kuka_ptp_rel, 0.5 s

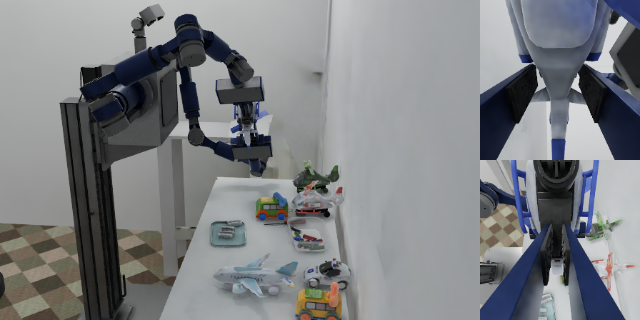R joints 26 83 142 88 -23 23 -56, 349 70 375, 8 67 -73, 99 -1 10, 9. L joints -103 -111 76 -57 -115 111 109, 354 87 312, -7 -59 80, -99 -2 -10, 45. Camera 524 -1775 868, -10 93 -34, 99 11 0

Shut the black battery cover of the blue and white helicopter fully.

R: PTP_REL {A1 1.31, A2 -1.99, A3 0.30, A4 0.98, A5 -0.06, A6 1.45, A7 -0.15}
R: GRIP(7.3)
L: PTP_REL {A1 -0.01, A2 -0.03, A3 -0.09, A4 0.00, A5 0.06, A6 0.04, A7 -0.02}
L: GRIP(0.0)
